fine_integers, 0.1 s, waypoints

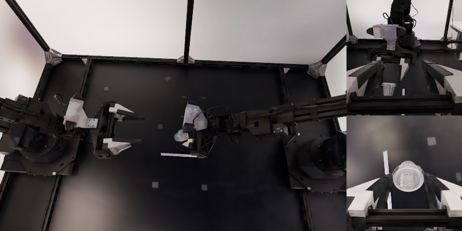R 49 -4 87, 7 64 -76, 99 -11 0, 45. L 6 122 237, 2 -100 1, -100 -2 2, 60. Camera -202 17 782, 42 2 -91, 6 -100 0
4905,-426,8696,-19204,-17226,-7007,4523,631,12152,23744,12212,-11788,12155,6020

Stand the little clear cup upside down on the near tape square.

3485,-706,9225,-17685,-16516,-8281,4148,680,10717,19851,11938,-11611,11999,5574
